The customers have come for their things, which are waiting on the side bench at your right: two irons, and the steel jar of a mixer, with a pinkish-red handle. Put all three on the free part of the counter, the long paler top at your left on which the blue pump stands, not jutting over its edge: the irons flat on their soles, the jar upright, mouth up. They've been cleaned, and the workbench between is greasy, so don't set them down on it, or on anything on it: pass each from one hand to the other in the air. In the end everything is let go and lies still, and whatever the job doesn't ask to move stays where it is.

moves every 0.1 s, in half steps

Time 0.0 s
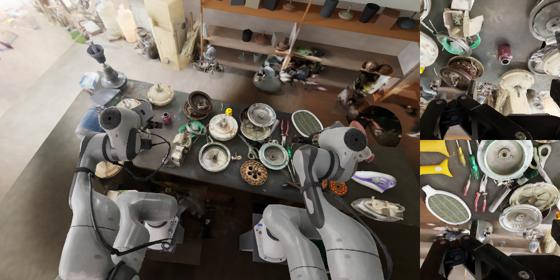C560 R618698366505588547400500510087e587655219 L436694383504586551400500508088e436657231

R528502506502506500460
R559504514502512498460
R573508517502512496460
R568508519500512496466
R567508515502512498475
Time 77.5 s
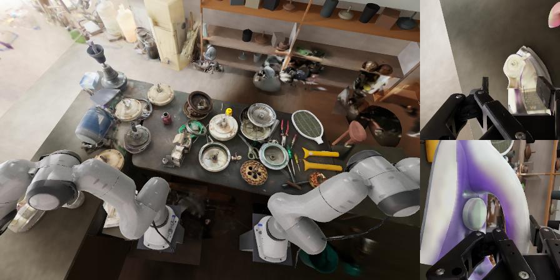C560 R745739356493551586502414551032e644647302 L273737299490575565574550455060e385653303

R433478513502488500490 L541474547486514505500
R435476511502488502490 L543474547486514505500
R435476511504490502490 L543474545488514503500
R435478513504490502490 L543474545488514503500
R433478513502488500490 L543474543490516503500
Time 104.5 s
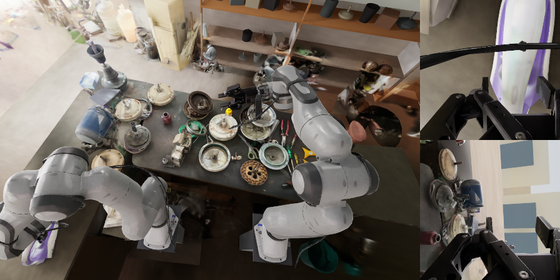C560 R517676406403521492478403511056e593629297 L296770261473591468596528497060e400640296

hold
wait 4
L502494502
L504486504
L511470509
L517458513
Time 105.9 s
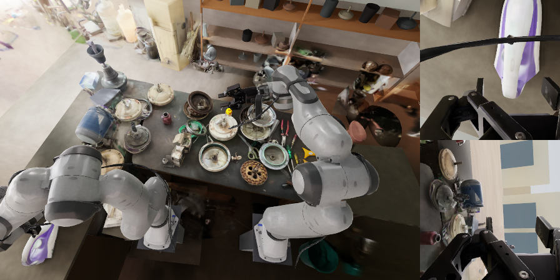C560 R517676406403521492478403511056e593629297 L300748266472591468596528497072e417632293

L510408501500500498516
L502454498500500498515
L502488502502500498506
L502508504
L500504502
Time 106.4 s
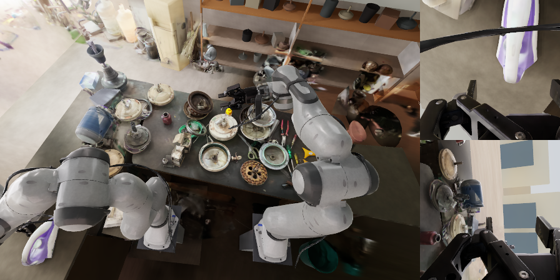C560 R517676406403521492478403511056e593629297 L300740266473591468596527497088e424630290

hold
hold
hold
hold
hold
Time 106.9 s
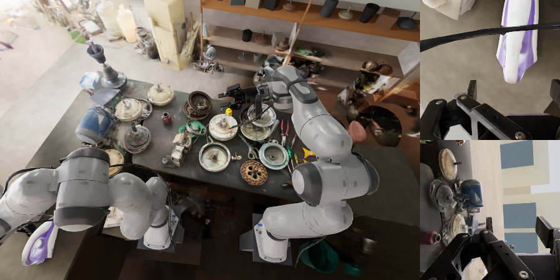C560 R517676406403521492478403511056e593629297 L300740266473591469596527497088e424630290

hold
hold
hold
hold
hold
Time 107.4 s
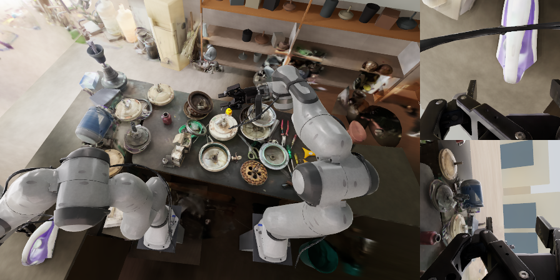C560 R517676406403521492478403511056e593629297 L300740266473591469596527497088e424630290

hold
hold
hold
hold
hold
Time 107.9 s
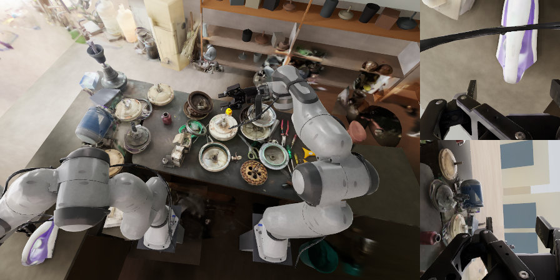C560 R517676406403521492478403511056e593629297 L300740266473591469596527497088e424630290

done
